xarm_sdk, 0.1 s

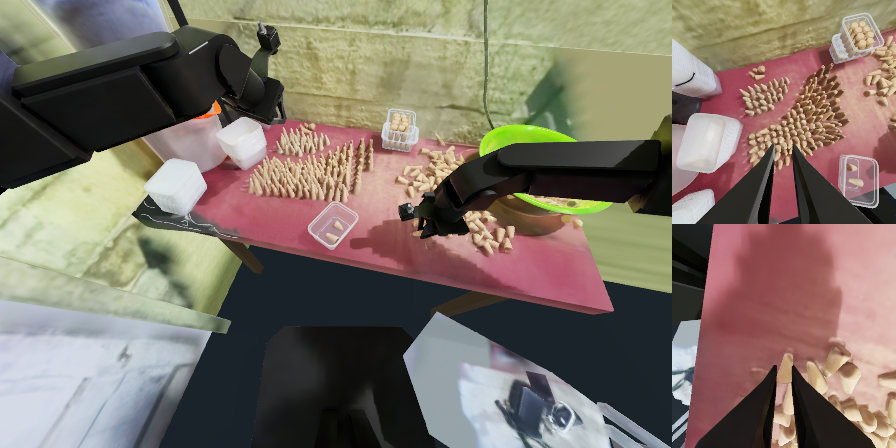R 461 -184 14, -3 17 -99, 99 14 0, 16. L 642 150 192, 51 -27 -82, -47 -88 0, 19. Base. Camera 218 26 465, 51 0 -86, 0 -100 0
right.set_servo_cartesian([461.0, -184.2, 14.4, -179.8, -9.8, 98.0])
right.set_gripper_position(132)
left.set_servo_cartesian([642.4, 149.5, 191.8, -179.9, -34.9, -28.2])
left.set_gripper_position(162)
base.move(0.0, 0.0, 0.0)

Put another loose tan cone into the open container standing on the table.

right.set_servo_cartesian([463.6, -184.7, 22.1, -179.8, -9.2, 97.8])
right.set_gripper_position(88)
left.set_servo_cartesian([642.3, 149.4, 191.8, -179.9, -34.9, -28.2])
left.set_gripper_position(174)
